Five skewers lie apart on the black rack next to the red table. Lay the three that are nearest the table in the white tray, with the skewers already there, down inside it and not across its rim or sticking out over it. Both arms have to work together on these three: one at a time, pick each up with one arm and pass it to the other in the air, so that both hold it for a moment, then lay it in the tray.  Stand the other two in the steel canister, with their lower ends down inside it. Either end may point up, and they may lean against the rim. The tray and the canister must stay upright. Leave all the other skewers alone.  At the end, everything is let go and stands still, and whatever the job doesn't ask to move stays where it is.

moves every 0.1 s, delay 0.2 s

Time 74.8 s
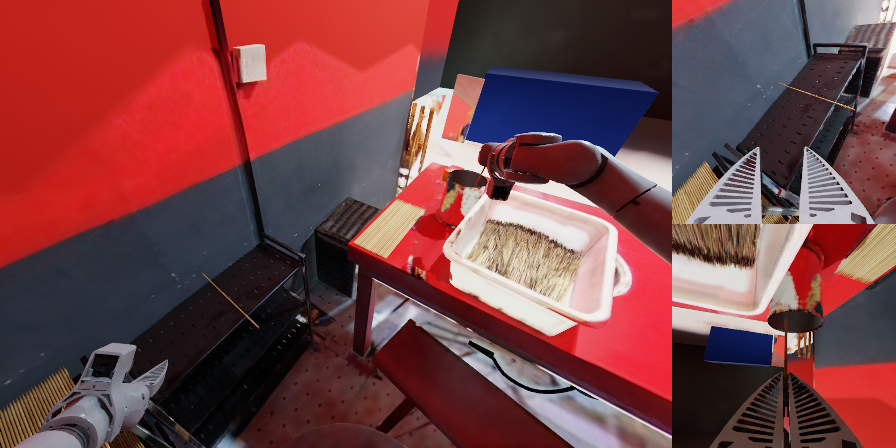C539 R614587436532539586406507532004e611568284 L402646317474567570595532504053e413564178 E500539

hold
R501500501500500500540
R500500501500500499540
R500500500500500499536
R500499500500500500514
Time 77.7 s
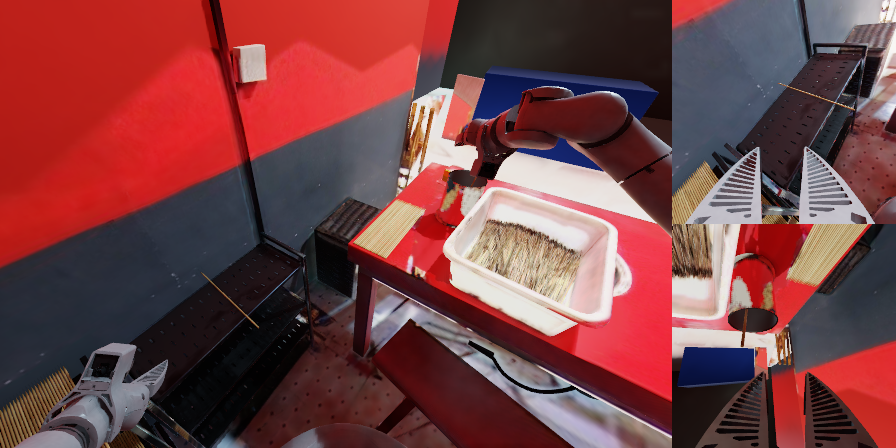C539 R590580435512549586404485522050e608565290 L402646317474567570595532504053e413564178 E500539

R366563479488492544500e467535494
R367554472486495546500e463537490
R374546468483500548500e459537487
R384541468480504548500e456536483
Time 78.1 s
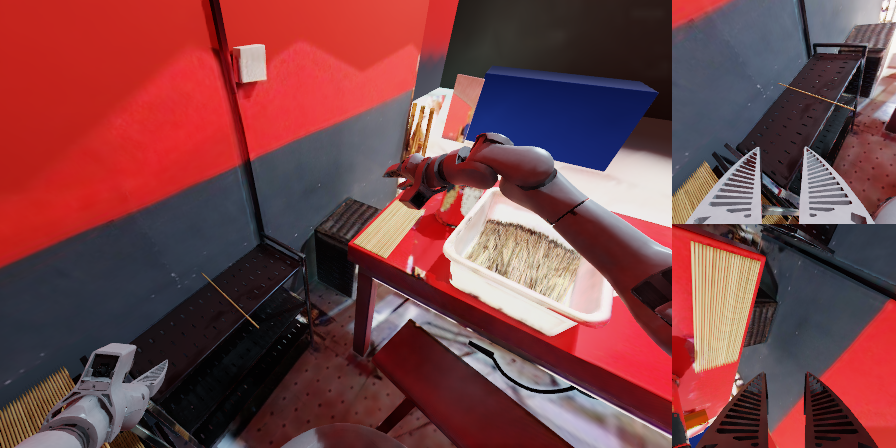C539 R537604429468555577425436515050e597578288 L402646317474567570595532504053e413564178 E500539

R399541469478509547500e454534478
R413544469475513544500e453531474
R427553467472516539500e452527471
R436562464469518534500e452523469
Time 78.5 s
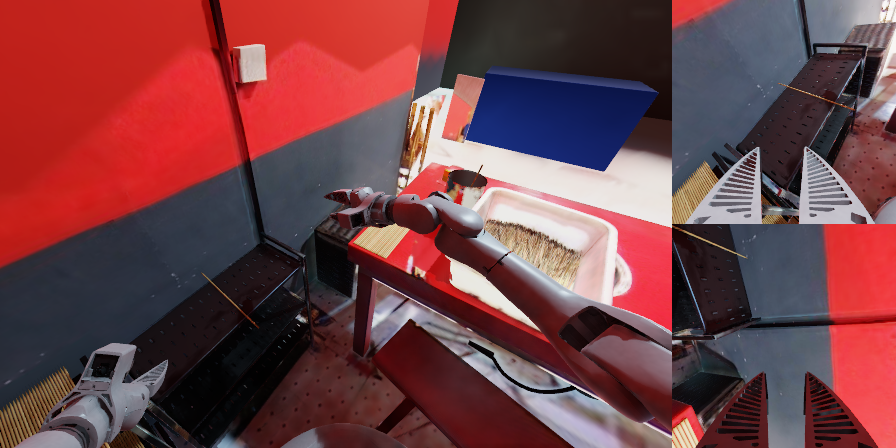C539 R488620416438540567492411545050e577592280 L402646317474567570595532504053e413564178 E500539

R443571457468518529500e454518468
R447576449467517524500e456513467
R451578440467516518500e459509468
R453573433469514514500e463506470
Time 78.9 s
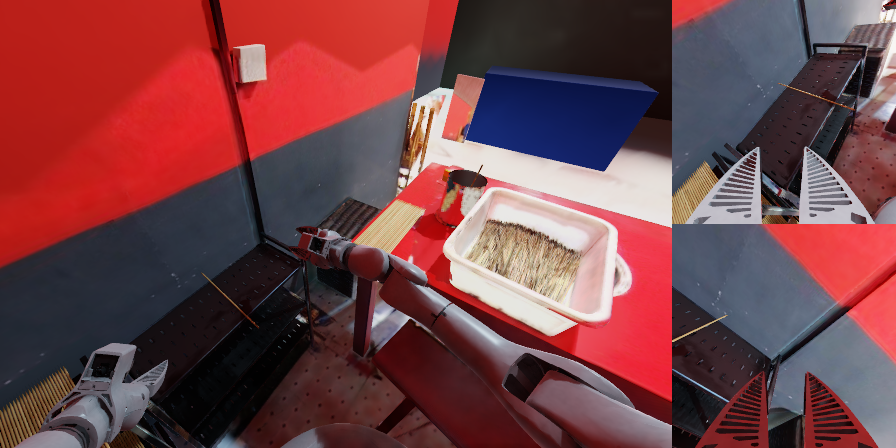C539 R468642404437539567536439570050e561600271 L402646317474567570595532504053e413564178 E500539

R457565430472511510500e467503473
R462556432475508507500e472500477
R467544439479506505500e477499481
R475531452484504502500e483498486
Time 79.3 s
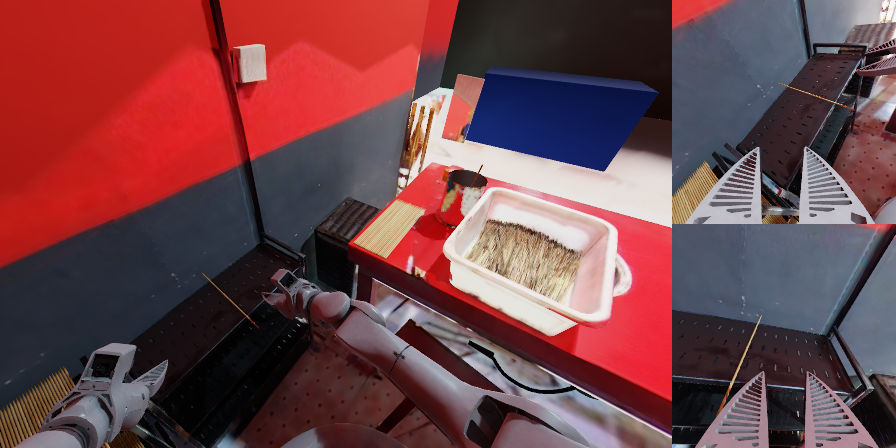C539 R450669380440554559559480578050e547602260 L402646317474567570595532504053e413564178 E500539

R485518470491502501500e490499492
R494508486496500500500e496500496
R499504494
R500502497
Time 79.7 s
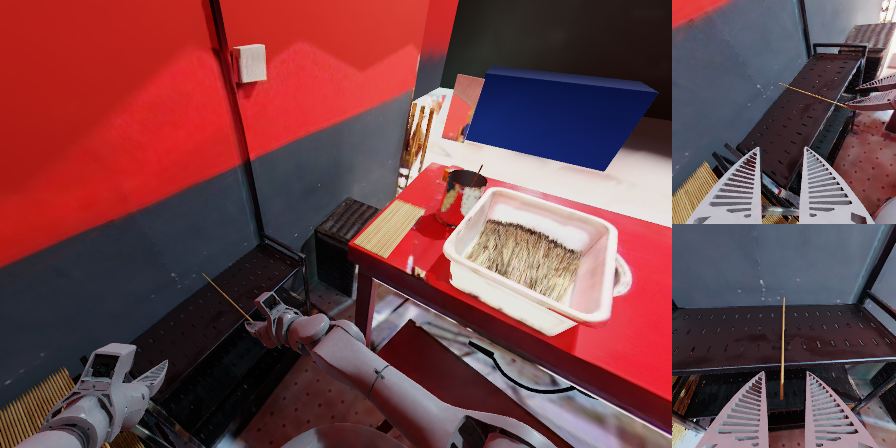C539 R441680365440562551563497577050e541601255 L402646317474567570595532504053e413564178 E500539

hold
hold
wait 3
R497505502500500500476
R495510505500501501476
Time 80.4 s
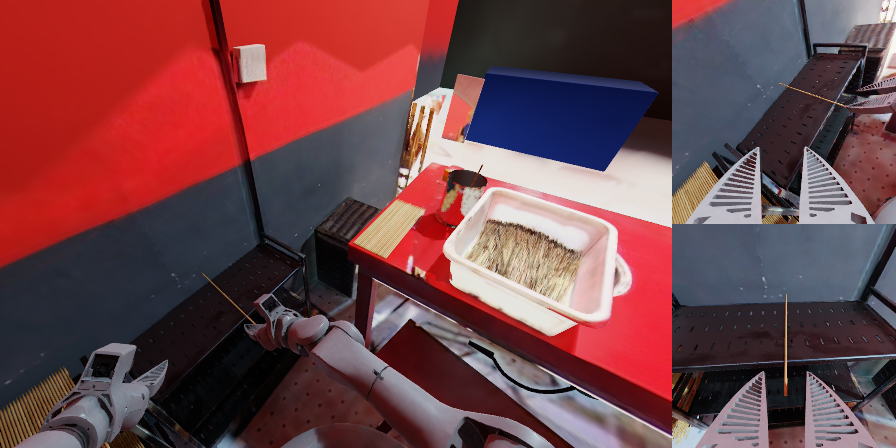C539 R441680364440562551563497578050e541601255 L402646317474567570595532504053e413564178 E500539

R493510508501501501490
R493509508
R493509508
R493509508
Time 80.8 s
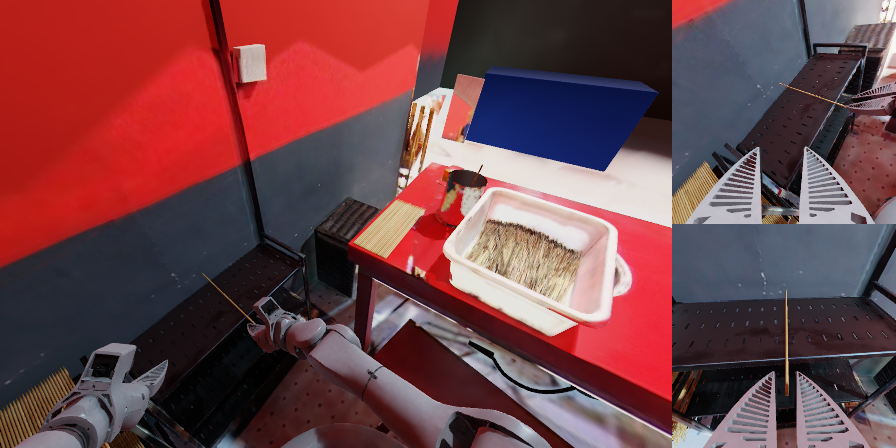C539 R440685365441562551564498577024e538600257 L402646317474567570595532504053e413564178 E500539

R492509508
R491509508
R491508508
R493505507e489487517
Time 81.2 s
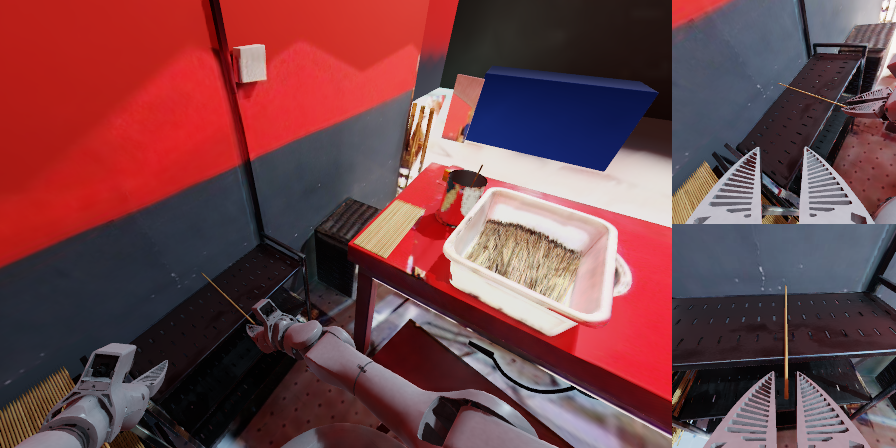C539 R437691367441562551564498577025e532596262 L402646317474567570595532504053e413564178 E500539

R496499506500500500476e496493511
R501497508501500500476
R500498504501500500493
R500498502
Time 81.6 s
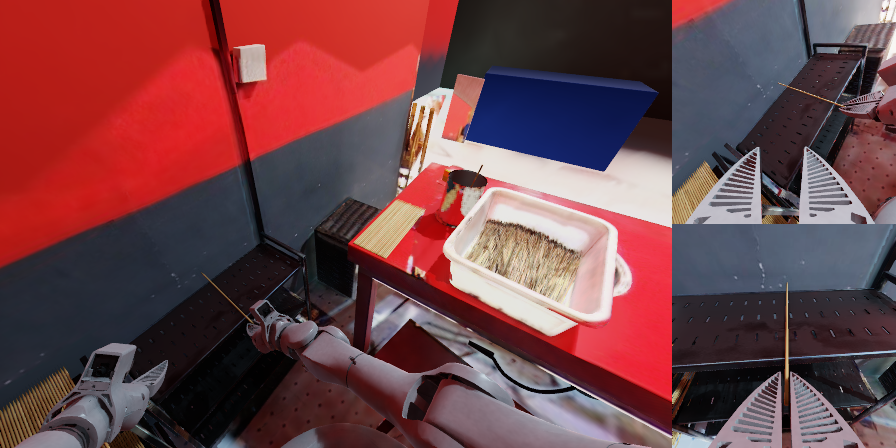C539 R435692369440562551564498577004e529592266 L402646317474567570595532504053e413564178 E500539

R500498502
R501500501
R504496499
R504489498
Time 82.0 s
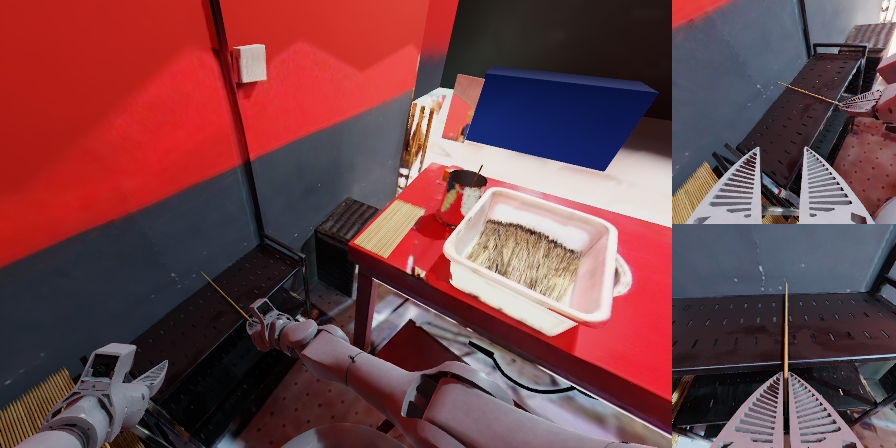C539 R435692369440562551564498577004e530593266 L402646317474567570595532504053e413564178 E500539

R506489495
R507490494
R505495495
R505494495
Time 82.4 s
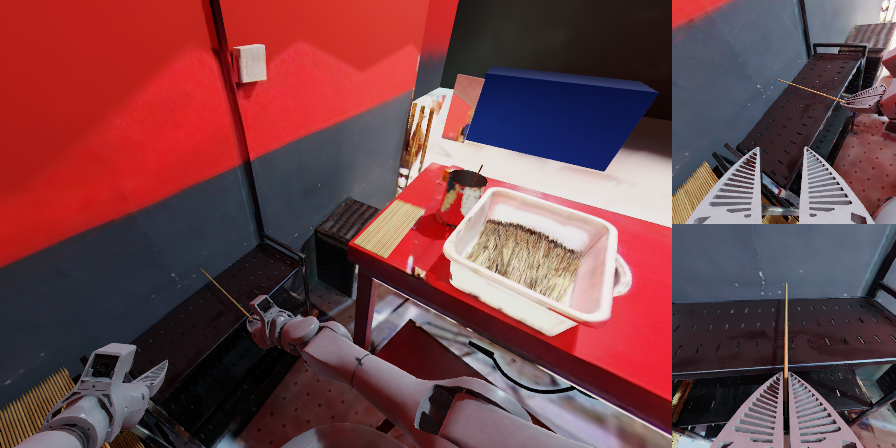C539 R436687368440561551564497577004e534596263 L402646317474567570595532504053e413564178 E500539

R505490495e515507496
R506488495e516508496
R507489496
R504494496
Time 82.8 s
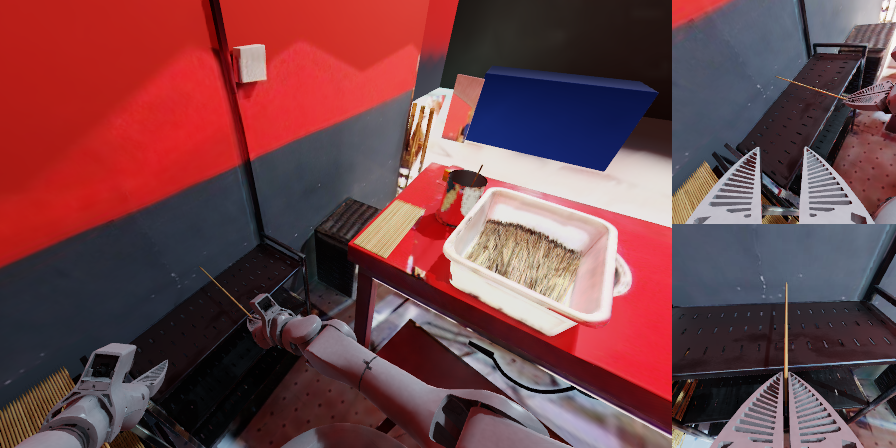C539 R438682367440562552564497577004e539599261 L402646317474567570595532504053e413564178 E500539

R502499497
R501501498
hold
hold
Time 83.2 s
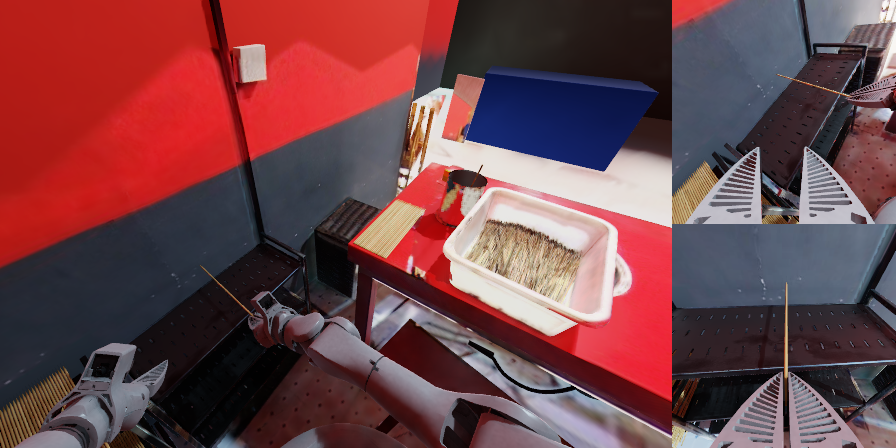C539 R439680366440562551563497577004e542600260 L402646317474567570595532504053e413564178 E500539

hold
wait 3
R504497507501500500498e502500502
R516487526506500500498e509501507
R533471552513499500498e519502513
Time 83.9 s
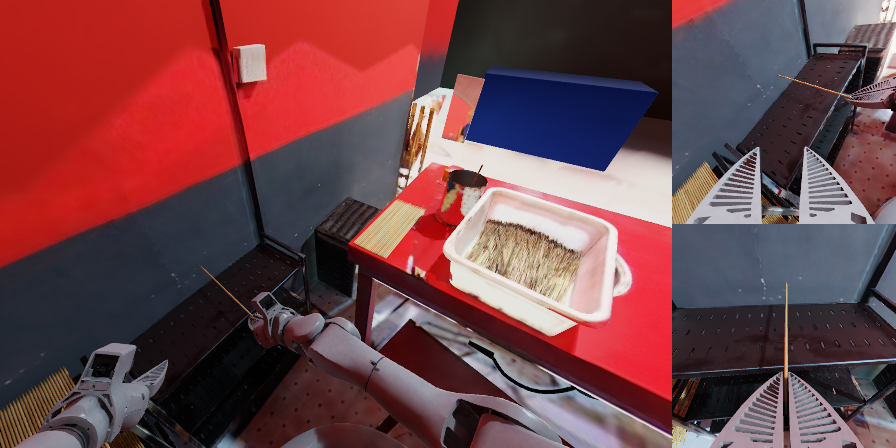C539 R440681366440562551564497577004e543601260 L402646317474567570595532504053e413564178 E500539

R550453575520498498498e528501519
R565435588526496496498e537499524
R577416592531493492498e546496528
R587400587535490487498e553491531
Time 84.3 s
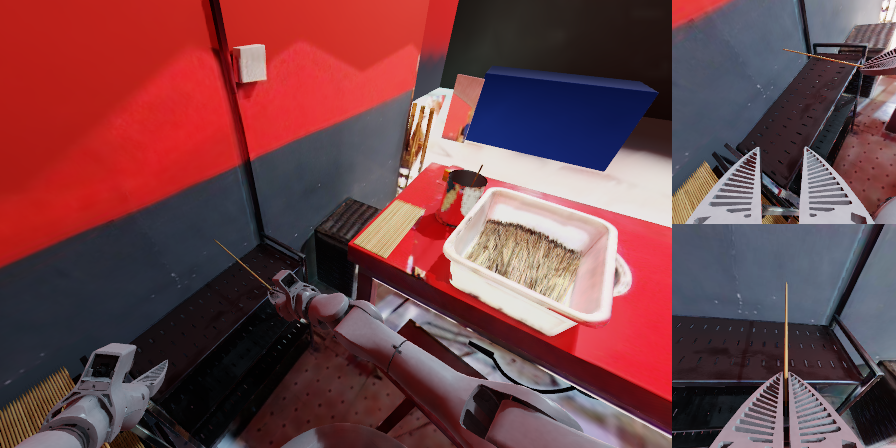C539 R459664392440549564561476576004e553600266 L402646317474567570595532504053e413564178 E500539

R593389575537487481498e558484531
R596386558537485474498e562477530
R598389541536485466498e565470528
R601397526533486459498e565463523
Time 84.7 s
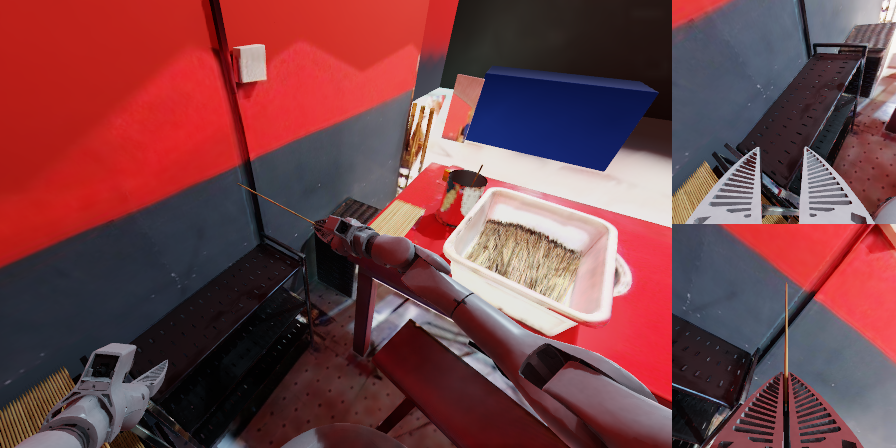C539 R496621422438530573536429560004e575594277 L402646317474567570595532504053e413564178 E500539

R608408515529489453498e564456518
R616418507525493448498e561451512
R626425502521498445498e556449505
R633427497517504445498e549448499
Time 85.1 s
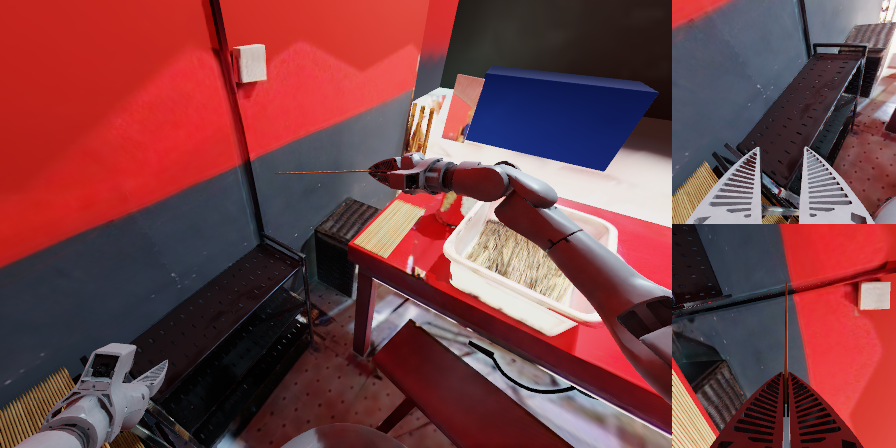C539 R539584429448538577472408526004e599579284 L402646317474567570595532504053e413564178 E500539

R636425491513509448498e543450494
R631423484510512453498e536453490
R619423479508514459498e529458488
R599430476507514466498e522466488
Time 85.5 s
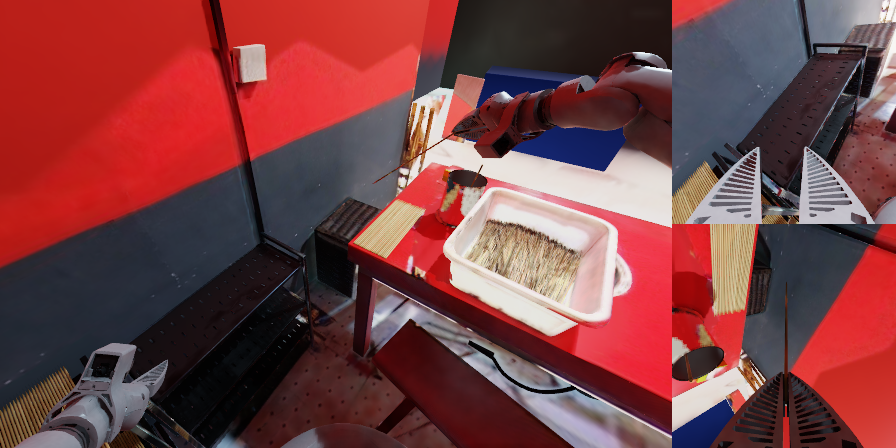C539 R587559426484547587421441517004e616562283 L402646317474567570595532504053e413564178 E500539

R574443478505511475498e515475490
R543467484502507486498e508485494
R518485493501503494498e503493498
R505495498
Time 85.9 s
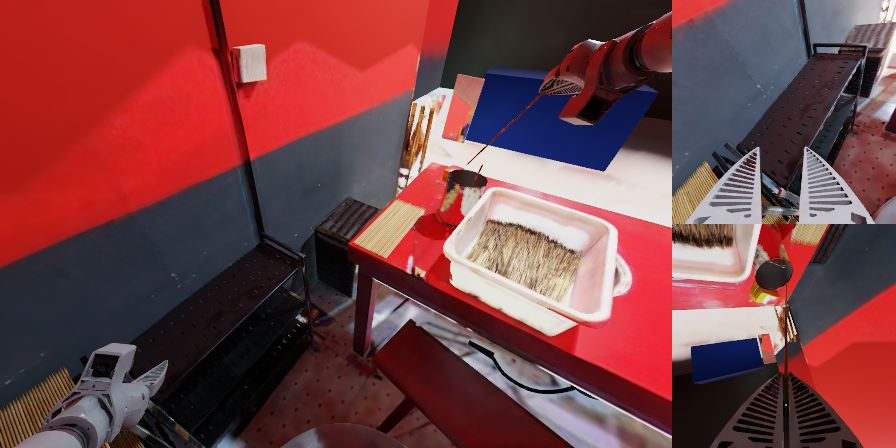C539 R624534417519539590407477529004e624550279 L402646317474567570595532504053e413564178 E500539

R502498500
R502499500
R502499500
R502499500
hold
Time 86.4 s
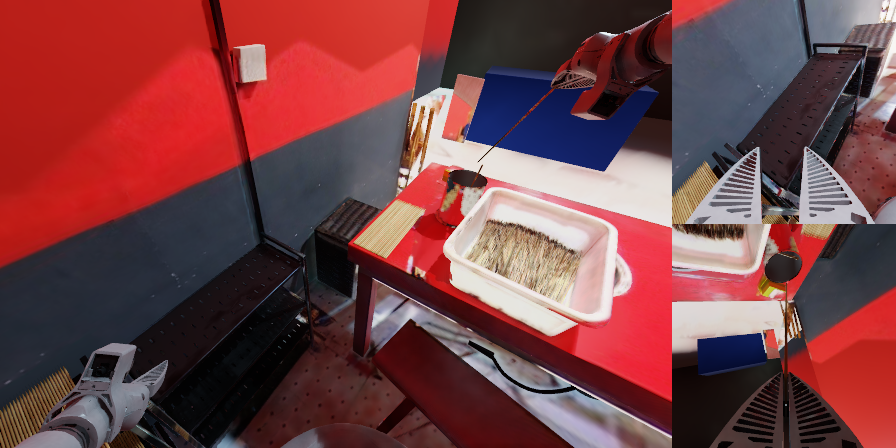C539 R625533416520538590407478530004e625549279 L402646317474567570595532504053e413564178 E500539

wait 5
R502511506499501502498e497503503
R506540523497503507498e490513510
R507577541495505512498e481524517
R504602548493506512498e474530521
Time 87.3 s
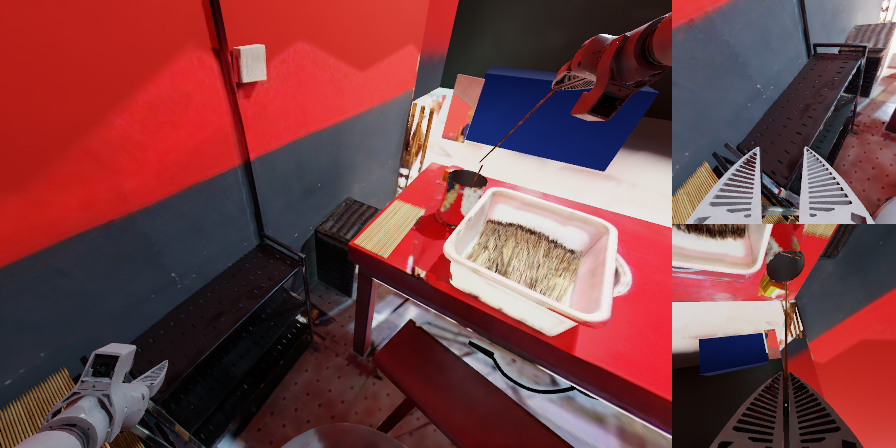C539 R627539420521540589408476532004e622551281 L402646317474567570595532504053e413564178 E500539

R498610543492505510498e471530521
R492595532494504506498e473525517
R491563519496502503498e481517510
R494526508e491507505
